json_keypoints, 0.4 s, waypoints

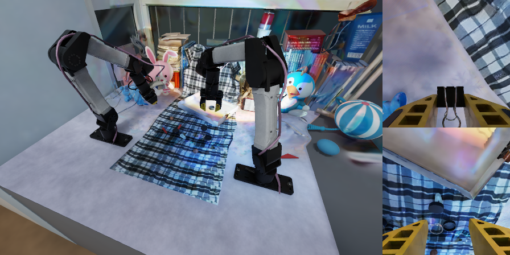R 240 -76 99, -1 -1 -100, 19 -98 1, 43. L 271 257 59, 28 -21 -94, -61 -80 -1, 26. Camera -417 -215 532, 73 26 -63, 33 -94 -1
{"right": {"points": [242.0, -74.3, 218.6, 234.4, -44.6, 98.4, 246.4, -106.5, 98.9]}, "left": {"points": [236.9, 282.5, 171.7, 256.9, 239.2, 59.3, 284.7, 275.6, 59.5]}}

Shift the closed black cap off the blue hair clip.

{"right": {"points": [195.3, -58.9, 182.7, 199.8, -28.7, 62.3, 189.3, -91.3, 63.0]}, "left": {"points": [236.3, 283.7, 174.8, 260.6, 243.0, 63.2, 281.7, 271.0, 63.1]}}
